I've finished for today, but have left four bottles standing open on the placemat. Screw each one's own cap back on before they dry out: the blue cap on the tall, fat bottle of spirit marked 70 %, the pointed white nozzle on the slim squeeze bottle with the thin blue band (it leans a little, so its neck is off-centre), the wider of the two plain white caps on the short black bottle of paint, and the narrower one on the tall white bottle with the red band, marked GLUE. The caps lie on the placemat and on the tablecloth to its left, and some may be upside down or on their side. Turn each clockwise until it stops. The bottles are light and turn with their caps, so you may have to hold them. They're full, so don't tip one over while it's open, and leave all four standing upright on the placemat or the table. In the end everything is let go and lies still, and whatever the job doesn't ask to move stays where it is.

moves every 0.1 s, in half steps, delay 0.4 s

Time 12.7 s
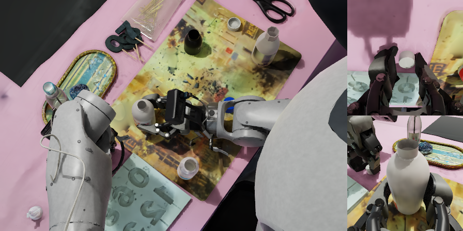C571 R477734334401511509510500600054e609689316 L458746312500600500553500585025e468658236

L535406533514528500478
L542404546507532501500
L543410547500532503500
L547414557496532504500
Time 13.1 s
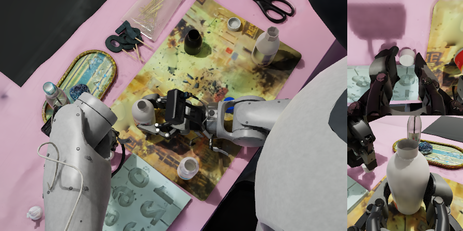C571 R477734334401511509510500600054e609689316 L461737313501600507561494579004e465655233

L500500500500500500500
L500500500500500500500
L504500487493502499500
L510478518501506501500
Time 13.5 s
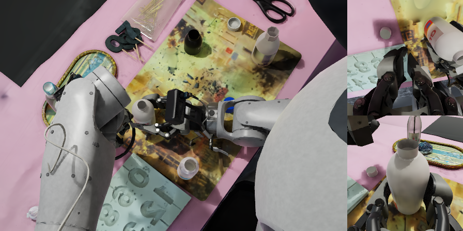C571 R477734334401511509510500600054e609689316 L471719322502600508577493564000e462649236

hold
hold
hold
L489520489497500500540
